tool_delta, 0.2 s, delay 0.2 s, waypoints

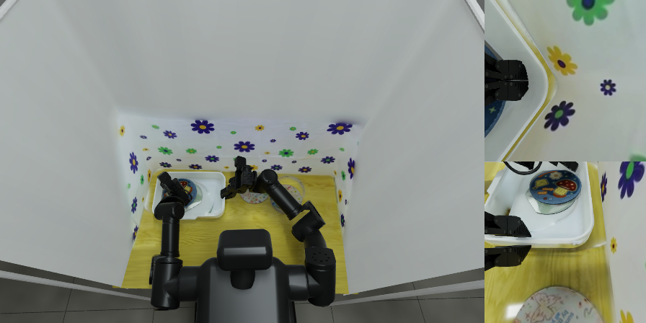R -103 1280 526, -47 88 0, 88 47 0, 15. L -439 1326 628, -57 64 52, 70 4 72, 0. Camera 1349, -1 87 49, 100 1 0

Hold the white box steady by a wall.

R500500500500500501492 L497498496500499502500
